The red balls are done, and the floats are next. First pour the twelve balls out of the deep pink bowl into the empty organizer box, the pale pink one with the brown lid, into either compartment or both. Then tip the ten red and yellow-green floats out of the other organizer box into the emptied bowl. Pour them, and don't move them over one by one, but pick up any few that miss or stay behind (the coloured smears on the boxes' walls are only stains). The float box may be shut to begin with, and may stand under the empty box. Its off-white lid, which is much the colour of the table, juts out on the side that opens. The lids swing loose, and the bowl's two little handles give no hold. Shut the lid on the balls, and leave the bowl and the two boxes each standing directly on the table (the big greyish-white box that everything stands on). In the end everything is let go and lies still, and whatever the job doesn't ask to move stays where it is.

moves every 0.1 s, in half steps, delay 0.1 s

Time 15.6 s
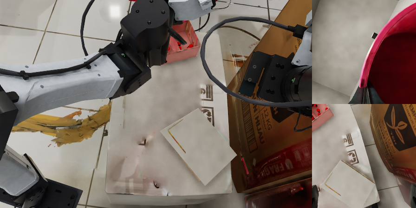C565 R561596305517586548595499468098 L512591367516490598547588501002

L434572481414528456498
L444584478408528461498
L451586473405528460498
L462600464402524465498
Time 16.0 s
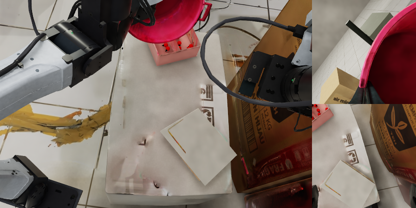C565 R561596305517586548595499468098 L499594366527518595565569468002

L468614456398522471498
L480632449396518478498
L486646447394514482498
L492668445392506489498
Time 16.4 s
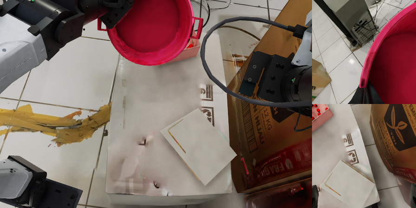C565 R561596305517586548595499468098 L493606362538551577571538440002

L492676438393498493498
L492674432399490498498
L492668432406486500498
L493648442426484503498
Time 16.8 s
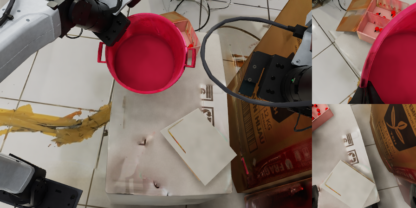C565 R561596305517586548595499468098 L492631355538580545572504431002

L493630452440484501498
L493602462460488501498
L495584468472494499498
L497568477482498499498
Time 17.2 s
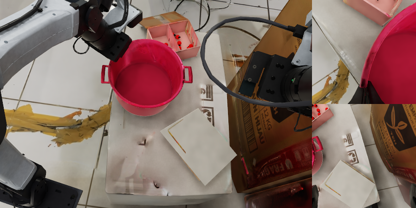C565 R561596305517586548595499468098 L492647350534590527577489437002

L499560483486500498498
L499552483489500499498
L498548481487500500498
L498540481487500500498
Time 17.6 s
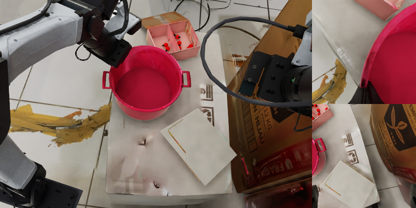C565 R561596305517586548595499468098 L492653349534590526578488439002

L496532482487500500498
L495532478487502500498
L493532475486502501498
L493532475486502501498
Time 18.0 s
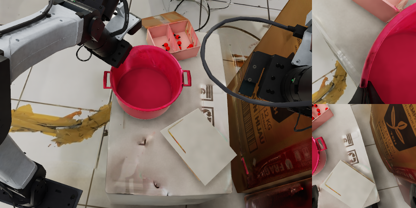C565 R561596305517586548595499468098 L492653350535590527578488439002

L493532475486502501498
L494528477487502503498
L492524481488502504498
L490520485491502505498
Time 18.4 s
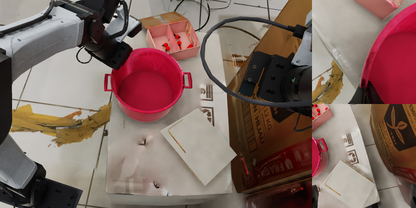C565 R561596305517586548595499468098 L493655349536590525578485439002

L489516486492500506498
L490514487495500507498
L490510490497502505498
L490510490497502505498
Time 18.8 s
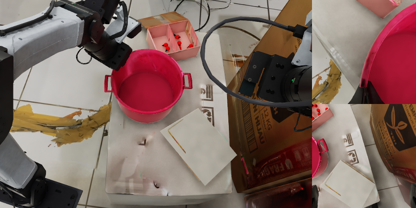C565 R561596305517586548595499468098 L493656348537590523578483439002

L491508492498502507498
L492508493498502507498
L492508493498502507498
L491508495498500507498
L491506495
R499488498504500499500 L495504497500500503540
R500474497510500500500 L497502500501500502540
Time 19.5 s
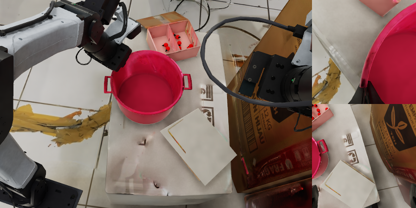C565 R561596305517586548595499468098 L492657347536591521578484439009

R499446493522500498500 L509492508503498495534
R500418490533500500500 L523468530512498486510
R499410488534500498500 L524452534516496482505
R500420490532500498500 L523442533516496482500
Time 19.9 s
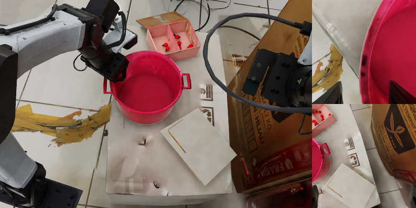C565 R561590304517582554595501468098 L488661343529594515578485439049

R499452496520500500500 L515414526518496481500
R500476500510500500500 L509384521521498481500
R500486503507500499500 L516352510534508481500
R500486503507500499500 L524334499546518481500
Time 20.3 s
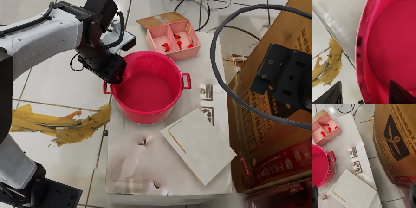C565 R561584303517577561595504468098 L486657340528595512577485438049

R500486503507500499500 L546350474560536486500
R500486503507500499500 L562372456571550490500
R501488502 L577408442578560495500
R500488500 L576428445582562494500
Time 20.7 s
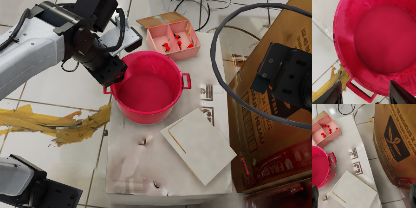C565 R561583303517577562595504468098 L488643333531592525565498424049

R500492500 L581436454587562490500
R500494500 L586436460589560486500
L592440461590562482505
L594442461589562481505
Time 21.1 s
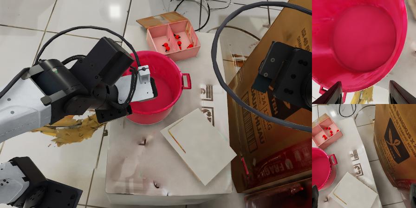C565 R561582303518575563595505468098 L495645315537584539524532408050

L596448457588562476500
L601450454586562473500
L603458450583562470500
L606460447579560468500
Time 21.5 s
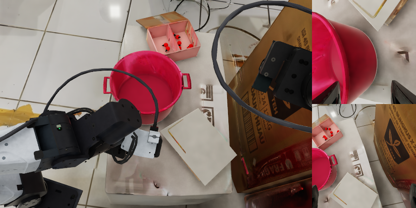C565 R561582303518575564595505468098 L502653303548573549482563424054

L606462450571556464500
L606462450563552461500
L600460459549542456500
L598456463537536450500
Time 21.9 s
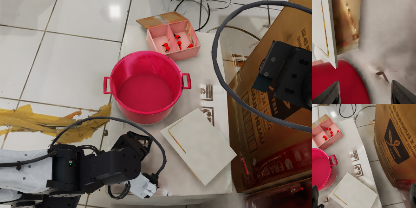C565 R561582303518575564595505468098 L508666294560563550452578460054

L594438474525524445500
L584430477514518443500
L565434479503514452500
L555434482495510458500
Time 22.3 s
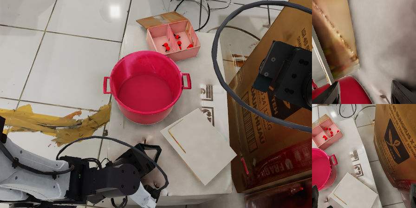C565 R561582303518575564595505468098 L513669292568552552451585479054

L550436483490508462500
L549436482488508461500
L549436482488506461500
L548436483488506461500
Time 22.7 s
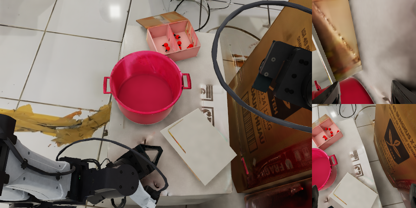C565 R561582303518575564595505468098 L514668292570550551452586483054

L546438487489504463500
L541442491491502466500
L532454495495500474500
L520468497496500482500
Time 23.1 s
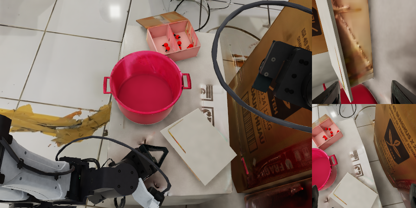C565 R561582303518575564595505468098 L518664290576544548460589480054

L512480499499500488500
L504492499
L501498502
L498504501
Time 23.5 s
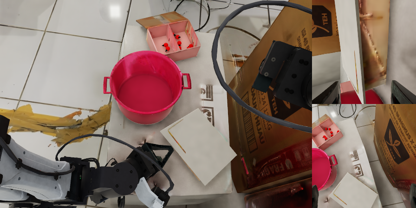C565 R561582303518575564595505468098 L521660290579539547467592479054

L496508501
L496508501
L496508501
L496508501
L496508501
L496506501
L497504500
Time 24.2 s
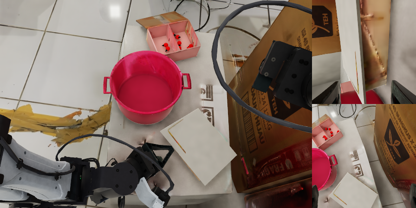C565 R561582303518575564595505468098 L521660290579539547467592479054

L497504500
L497504500
L497504500
L497504500
L507504502500496503500
L517502505500492503500
L534502514500486503500
L550496524499482498500
